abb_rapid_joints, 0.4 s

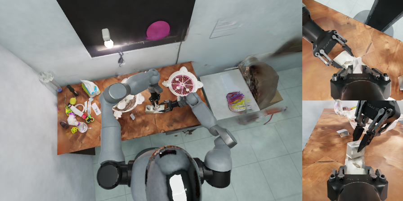R joints -40 60 -11 73 6 -3 -66, 450 -22 26, -1 82 -57, 100 1 0, 54. L joints 156 83 -79 -58 -39 -16 70, 453 9 78, -37 -8 -93, -55 82 15, 24. Camera 48 44 1239, 36 0 -93, -4 -100 -2
T_ROB_R: MoveAbsJ [-40.1,60.3,-11.2,73.0,6.3,-3.1,-66.1], vmax, fine, tool0;
T_ROB_R: g_MoveTo 54.1;
T_ROB_L: MoveAbsJ [156.3,82.8,-78.7,-58.1,-39.3,-16.2,70.4], vmax, fine, tool0;
T_ROB_L: g_MoveTo 23.5;

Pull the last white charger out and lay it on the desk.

T_ROB_R: g_MoveTo 13.5;
T_ROB_L: MoveAbsJ [154.5,82.1,-79.3,-59.7,-40.1,-15.7,71.3], vmax, fine, tool0;
T_ROB_L: g_MoveTo 0.0;
